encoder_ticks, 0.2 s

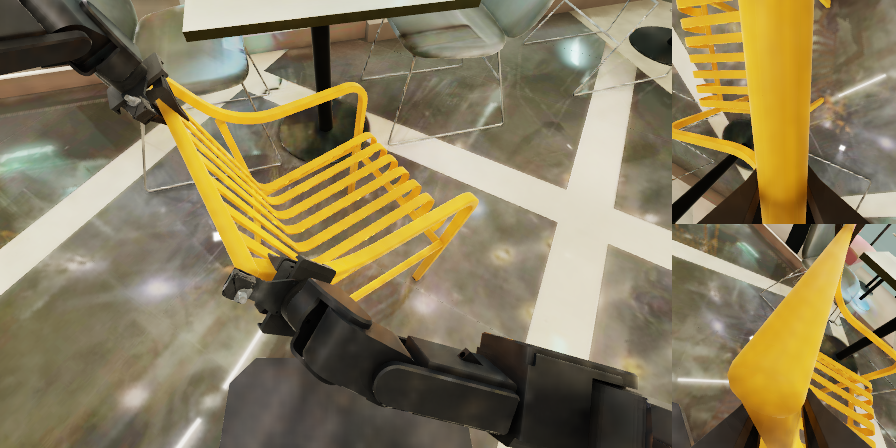R joints -13 12 74 -113 15 -13 53, 378 120 727, 67 60 -45, 75 -50 44, 27. L joints 85 -45 -105 68 -42 -38 51, 653 312 759, 9 -33 -94, -48 81 -33, 22. Torso joints 144. Base. Camera 217 22 1138, 49 0 -87, 0 -100 0
1896,2189,2895,758,2220,1905,2652,27,3014,1539,854,2819,1574,1621,2628,22,144,0,0,2048

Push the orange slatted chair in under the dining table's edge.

1893,2191,2898,753,2209,1913,2649,0,3015,1539,853,2816,1573,1629,2638,0,144,-2,8,2039
